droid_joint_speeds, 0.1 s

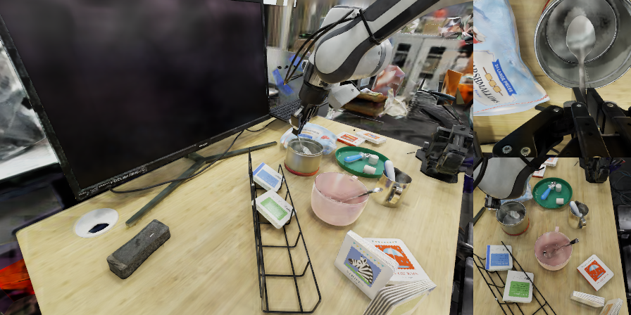R joints -2 28 -9 -107 8 148 -15, 684 -121 125, 22 -3 -98, 0 100 -3, 11. Camera 372 522 439, 57 -63 -53, -73 -68 3

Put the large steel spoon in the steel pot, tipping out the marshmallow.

[0.00, 0.02, 0.00, -0.02, 0.00, 0.04, 0.00, 1.00]
